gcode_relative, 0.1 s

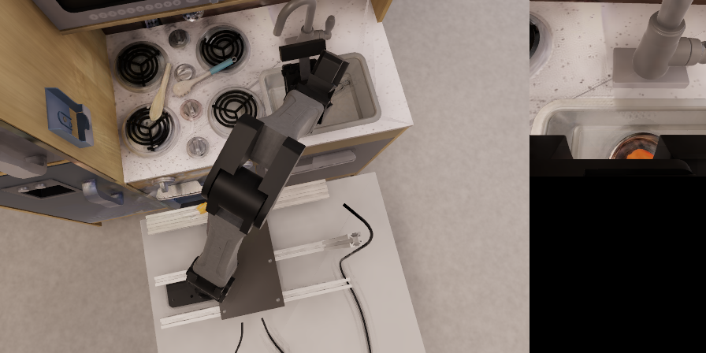R 389 -275 58, 69 -1 -73, 0 -100 1, 26. Camera 24 -116 901, 21 -4 -98, -20 -98 0

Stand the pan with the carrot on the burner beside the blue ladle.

G91 G1 X-0.8 Y0.1 Z-4.3 A0.2 B0.2 C0.0 S26.5
